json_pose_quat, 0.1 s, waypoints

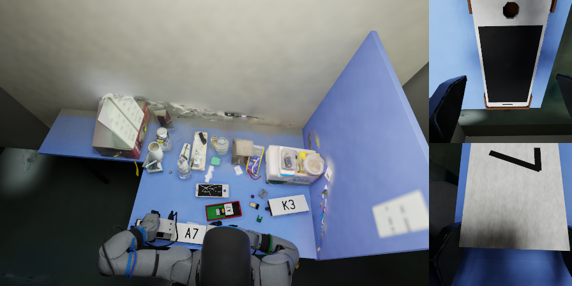R 119 60 19, 2 70 -71, 100 -2 0, 74. L 125 286 67, 0 14 -99, -100 2 0, 80. Camera 6 42 1026, 50 2 -87, 8 -100 2
{"right": {"position": [0.119, 0.060, 0.019], "rotation": [0.265, -0.662, -0.646, -0.271], "gripper": 0.074}, "left": {"position": [0.125, 0.286, 0.067], "rotation": [0.052, -0.697, 0.714, 0.050], "gripper": 0.080}}

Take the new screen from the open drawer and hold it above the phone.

{"right": {"rotation": [0.267, -0.661, -0.647, -0.270], "gripper": 0.068}, "left": {"position": [0.125, 0.289, 0.049], "rotation": [0.051, -0.696, 0.714, 0.049]}}
